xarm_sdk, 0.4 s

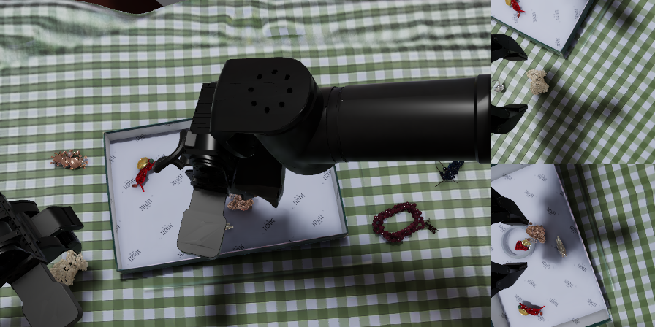R 381 41 93, -2 1 -100, 26 97 1, 50. L 290 281 99, -5 -4 -100, -56 83 0, 62. Camera 158 27 904, 30 -2 -95, -6 -100 0
right.set_servo_cartesian([380.7, 41.5, 93.1, 179.6, -1.2, 165.1])
right.set_gripper_position(406)
left.set_servo_cartesian([289.7, 280.7, 99.0, -179.7, -3.7, -146.2])
left.set_gripper_position(507)

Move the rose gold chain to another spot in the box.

right.set_servo_cartesian([396.9, 29.7, 91.0, 179.8, -0.4, 174.6])
right.set_gripper_position(417)
left.set_servo_cartesian([289.7, 280.8, 99.0, -179.8, -3.6, -146.2])
left.set_gripper_position(512)
